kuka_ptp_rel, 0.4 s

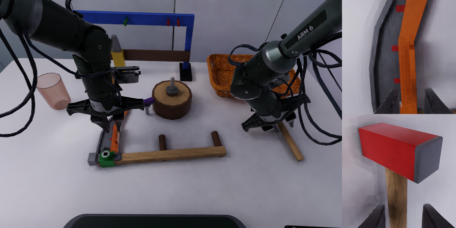R joints 23 121 -53 -53 59 62, 296 -342 38, 3 -71 -70, 3 -70 71, 30. L joints -33 109 -62 1 48 -43, 265 115 60, -3 0 -100, 12 -99 0, 21. Camera -19 -18 439, 65 -3 -76, 0 -100 3

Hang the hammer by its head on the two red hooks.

R: PTP_REL {A1 -1.03, A2 0.75, A3 0.53, A4 -1.45, A5 -1.11, A6 0.93}
R: GRIP(30.3)
L: GRIP(21.8)
